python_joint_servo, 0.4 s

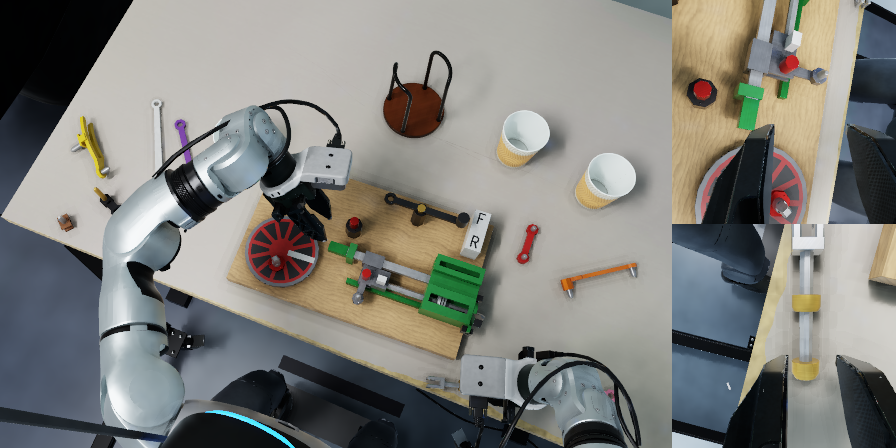R joints -99 -84 131 4 28 -21 48, 220 -211 44, -9 33 -94, 94 33 2, 22. L joints -79 48 -45 14 -21 62 -88, 299 81 164, -12 -62 -78, -90 -26 35, 35. Camera 61 -52 944, 30 14 -94, 43 -90 0
right.servo_j([-1.734, -1.461, 2.278, 0.064, 0.493, -0.366, 0.834])
right.gripper.move(0.022)
left.servo_j([-1.374, 0.842, -0.780, 0.243, -0.371, 1.083, -1.528])
left.gripper.move(0.035)

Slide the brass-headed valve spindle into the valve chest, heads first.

right.servo_j([-1.680, -1.405, 2.285, 0.056, 0.480, -0.323, 0.756])
right.gripper.move(0.020)
left.gripper.move(0.036)
